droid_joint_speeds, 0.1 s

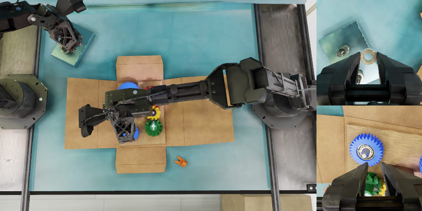R joints 5 45 -36 11 84 -6, -89 65 68, -19 -8 -98, 97 15 -20, 20. L joints 44 -16 44 -3 43 9, 208 243 116, 20 -25 -95, -79 -61 -1, 24. Camera -160 -29 823, 18 0 -98, 0 -100 0

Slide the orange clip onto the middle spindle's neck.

[0.20, -0.44, 0.59, -0.23, -0.30, 0.48, 0.70, -0.48, 0.07, -0.03, 0.08, -0.03, -0.16, 1.00]
